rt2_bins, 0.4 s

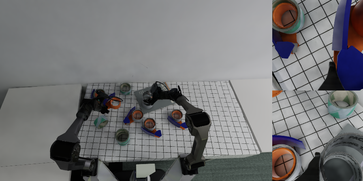R 435 -71 126, 35 66 -66, 88 -48 -1, 83. L 337 234 158, 37 -10 -93, -50 -86 -11, 43. Camera -95 20 1066, 52 -1 -85, -1 -100 0

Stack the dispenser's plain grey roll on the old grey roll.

0 127 128 124 128 128 128 146 128 128 129 127 127 128 255
